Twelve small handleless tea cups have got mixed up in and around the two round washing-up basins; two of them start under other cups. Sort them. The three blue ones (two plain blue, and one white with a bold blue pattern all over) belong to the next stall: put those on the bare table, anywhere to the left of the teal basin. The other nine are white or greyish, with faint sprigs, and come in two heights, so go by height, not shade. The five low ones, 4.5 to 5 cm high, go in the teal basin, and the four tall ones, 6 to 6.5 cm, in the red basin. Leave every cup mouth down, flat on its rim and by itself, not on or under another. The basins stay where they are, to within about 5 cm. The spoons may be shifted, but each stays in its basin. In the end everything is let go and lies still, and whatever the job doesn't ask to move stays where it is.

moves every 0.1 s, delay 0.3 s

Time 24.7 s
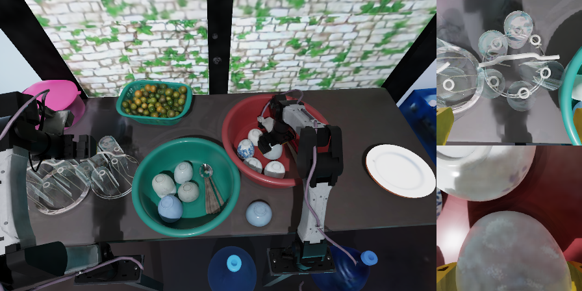C555 R551710392495600508586500551079 L393646343496590544600501507094

R499453516509500501500 L574497474498506498500
R499444518510501501500 L574498473499505496500
R497437517510500501500 L571509475492505497500
R496432517510500501500 L569519476486505498500
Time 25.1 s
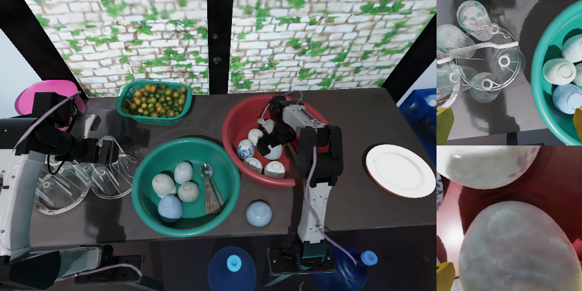C555 R551709390495600505586502551092 L413646339503592540600500492094

R486435528513511503500 L558542482480505503500
R475444537515521504500 L550557487477506506500
R464465543516532505492 L532572488474507511500
R459488543513538505492 L523580490472508514500
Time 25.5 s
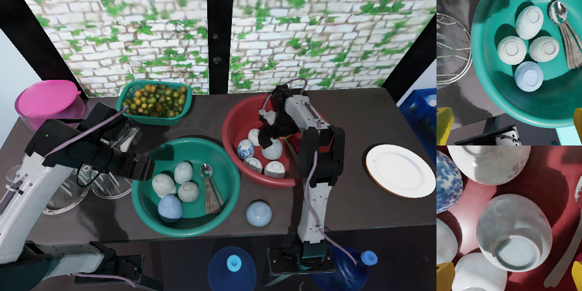C555 R551699391495600504586502551092 L436648330511594531597496477094

R467503535508535503500 L513571492478507511500
R476505531506530501500 L508558494485506506500
R489496523506521500500 L503531494492505502500
R497490515506513499500 L502513494496503500500
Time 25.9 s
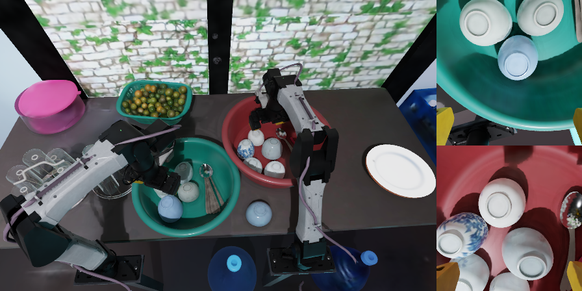C555 R542686402493598519595501531085 L448669327499600503595502469094

R500488510506508499500 L502505497498502499500
R500488509506504499500 L502504497
R499488509505503499500 L502503497
R499488508505502499500 L502503497
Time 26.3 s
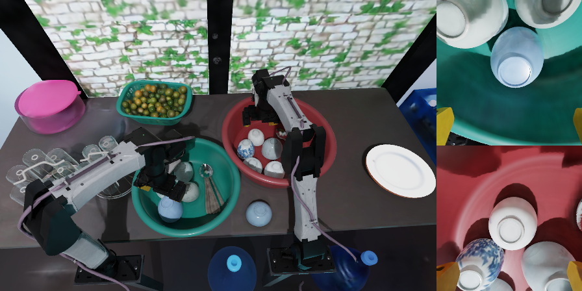C555 R536690407497598521600502508084 L450682326493599492594504465094

R499489508505501499500 L502503498
R499495504 L501502498
R499496503
R499497502
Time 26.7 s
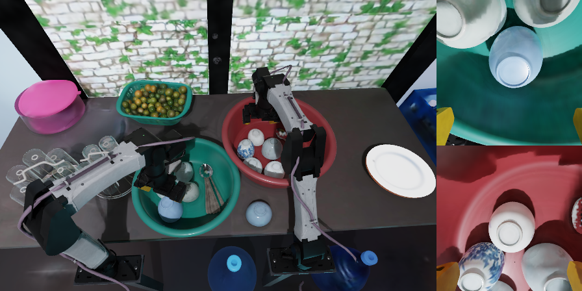C555 R536688409498597524600501505084 L450683325494599491594503465094

R500498501
hold
hold
hold
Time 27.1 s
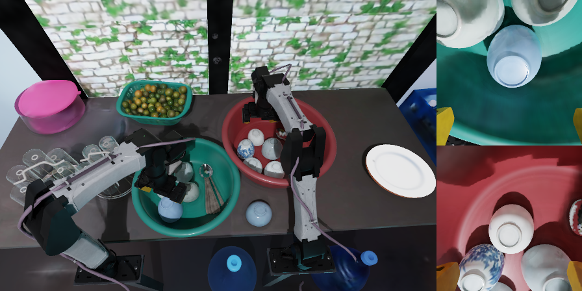C555 R536687409499597525600500505084 L450683325494599490593502464094

R500523499 L499524499
R500547497 L499548498
R502561488496500499500 L497557494
R503555485495500499500 L497552494
R502536491 L498540497
R502527493 L499531498
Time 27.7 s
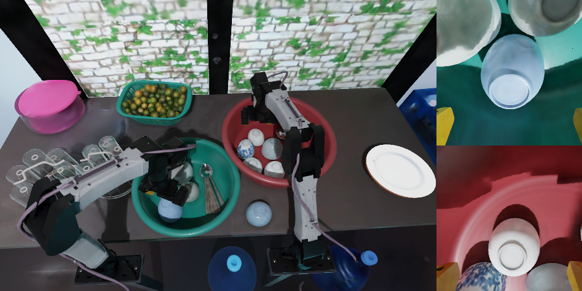C555 R535698412498596528600501505084 L451693325495600492593502464094

R502517493 L499516499
R502512492497500499500 L499507499
R502510492497500499500
R502510492497500499500
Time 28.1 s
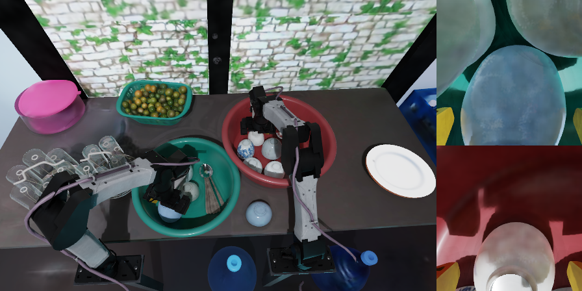C555 R536709411498596528600501505084 L450707324494599491593502463094

R502510491496500499500
R502510491496500499500
R502507493
R501506495
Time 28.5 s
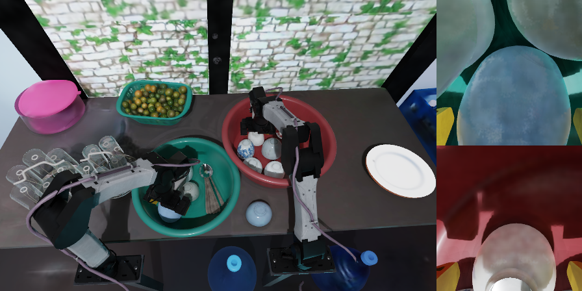C555 R536710411498596528600500504084 L450708324494599491593502463094

R501504497
R501503497
R500503498
R500503498
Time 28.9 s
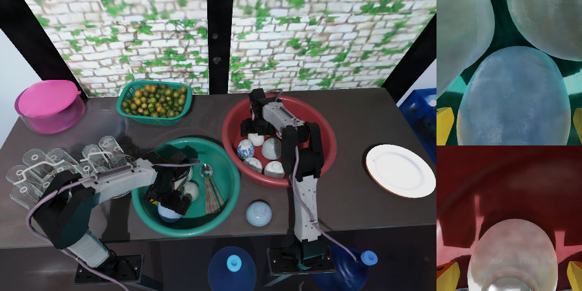C555 R536711410499596527600500504084 L450708324494599491593502463094

R500502499
hold
hold
hold
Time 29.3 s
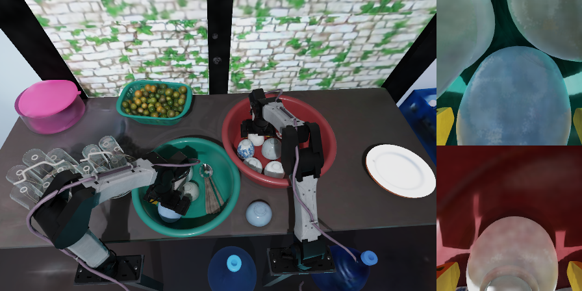C555 R536712409499597526600500505084 L450708324494599491593503464094

R500501500500500500460 L500500500500500500460
R500501500500500500460 L500500500500500500460
R500501500500500500460 L500500500500500501460
R500501500500500500460 L499500501500500501460
R500501500500500500460 L500500501500500501460
hold
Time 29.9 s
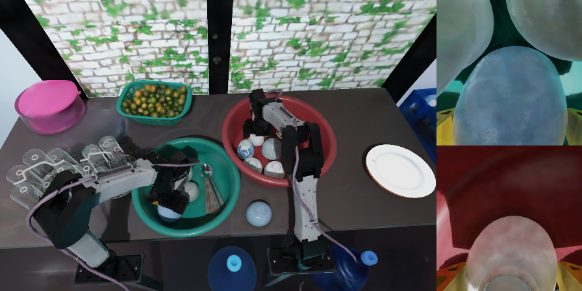C555 R536712409499597526600500504066 L450708324494599490593502464076

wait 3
R499479505503500501490 L505483506503500498490
R497458510507500502490 L509467511506500495490
R497440510507500502490 L509452512507501494490
R496423513509500503490 L508443510508501494490
R493405511512500503490 L506430507508501494490
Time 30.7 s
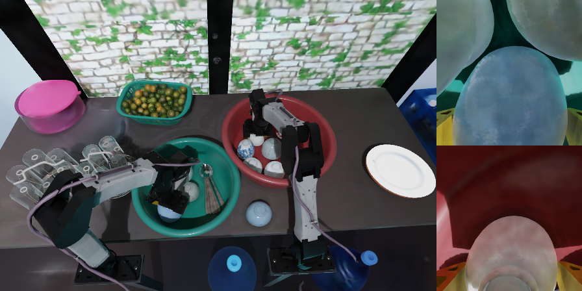C555 R536712409499597526600500504066 L450708324494599490593502464076

R491397506513499504490 L504421506508501494490
R484392492514499504490 L502415503510488491490
R477390483515499505490 L498413500513475488490
R468405463512499504490 L483434483511460488490
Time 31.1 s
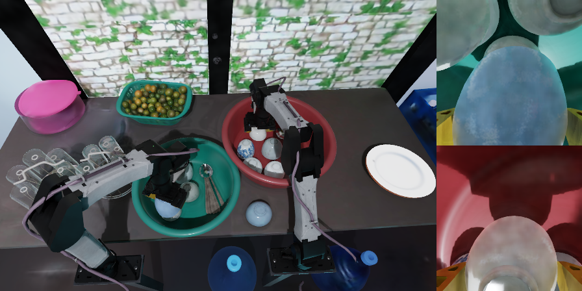C555 R536700407500598521600499505066 L451695324493599489593503464076

R462418451511499504490 L470456469509451487490
R457437439508500503490 L461474463506444485490
R456453432505501503490 L459484461504442484490
R457468431504502503490 L462490466503442482490
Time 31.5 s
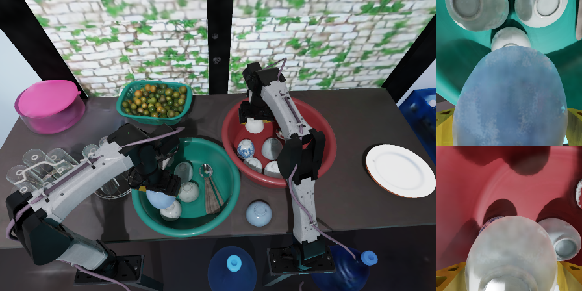C555 R527675398499597523600499508066 L449671322502600498599498487076

R457476431505503503490 L463493469502442481490
R458477432506503504490 L461495473502443481490
R457475434507504505490 L461497477502444482490
R458475436507504506490 L460499482502444485490
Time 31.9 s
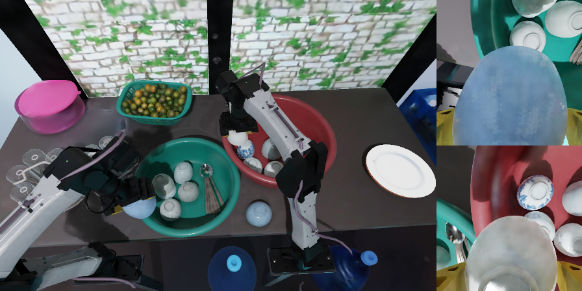C555 R512667379498598522599498514066 L439666312514599508592484535076

R458478436506505505490 L459500486503445487490
R459487436505505504490 L458501493502446490490
R457495438504506503490 L458501497502449493490
R460515446504506504490 L456503505499451495490
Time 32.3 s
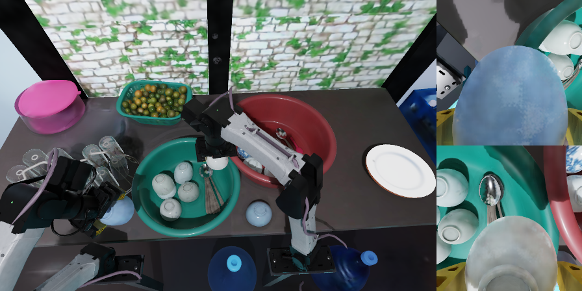C555 R492667352499597522598497518066 L424664306520594527543467584076

R463534454504506504490 L454506510495451495490
R476553469503506502490 L451511515490452492490
R487563480502505501490 L447513518486452491490
R496558493502505500490 L456516513480460490490
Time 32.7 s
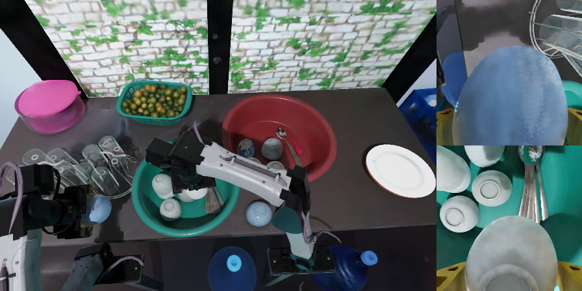C555 R476671329497597524598498521066 L409664309506594534484467593076

R501547499502504500490 L466515510477468490490
R501522503503502501490 L479506505486480495490
R499503504503501502490 L488498500495488500490
R497492505503501503490 L494489497502494504490
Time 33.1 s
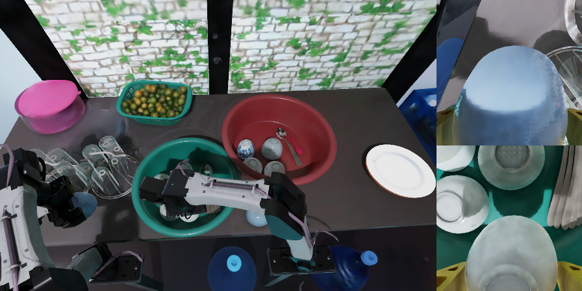C555 R470692321497597524598498518066 L395671315506598516444490582076

R496490505503501503490 L495488498504496504490
R496490504503501503490 L495489498503498504490
R496490504503501503490 L496489497503498504490
R496490504503500503490 L497491498503499504490
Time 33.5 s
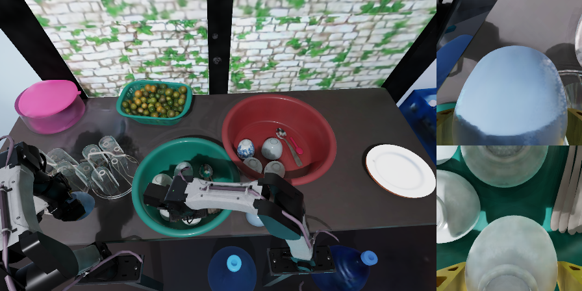C555 R471700320500597524598496517066 L391675318512599502432507573076

R496490503502500503490 L498495498502499502490
R496491502502500503490 L498498499
R496491501501500503490
R496491501501500503490
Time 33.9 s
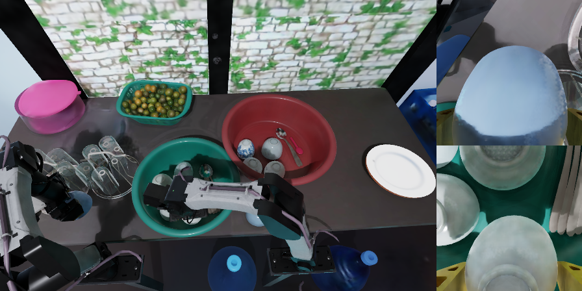C555 R472699321500597525599496516066 L390673318509599505430503571076

R496491501
R496492501
R497493501
R498495500
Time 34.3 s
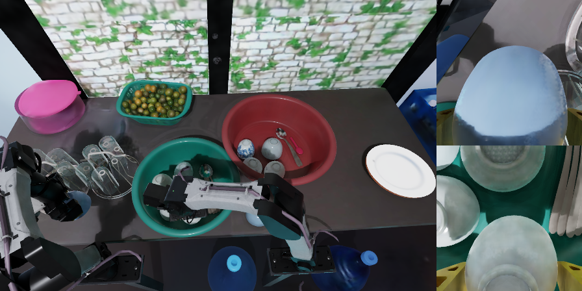C555 R471699321500597526599496516066 L389672318509599505429503571076

hold
hold
hold
hold
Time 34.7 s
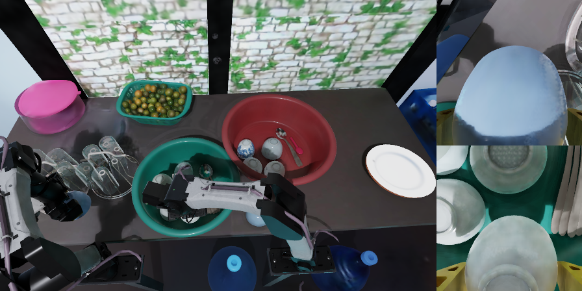C555 R470697322497596527599498516066 L389672318509599505429502571076

R502510499 L501523499
R503519499 L502545498
R506527498 L505562494
R513533496498500495490 L507564491497500498490
R512532496498500495490 L506557492
R511532496498500495490 L506553492
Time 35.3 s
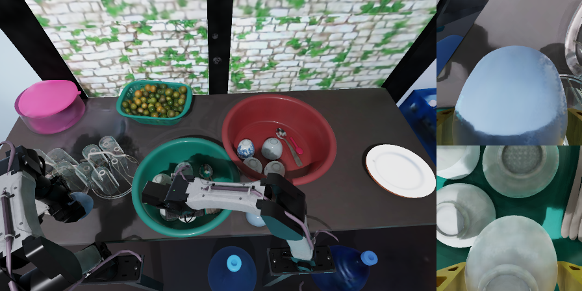C555 R468697322493596528599502516066 L389678319508599507430500571076

R512532496498500494490 L506547493
R513533496498500493490 L507544492497500498490
R512532496498500493490 L506536493497500498490
R511531496498500492490 L506530493497500498490
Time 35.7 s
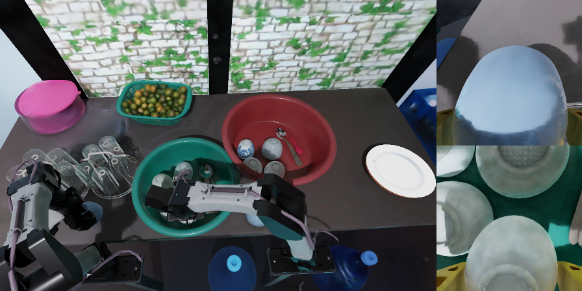C555 R468703322492596528599504516066 L389698318508599507430500571076

R512529496498500492490 L506520494498500498490
R512528497498500492490 L507514493497500498490
R513526497498500492490 L506510493
R513526497498500492490 L506509494
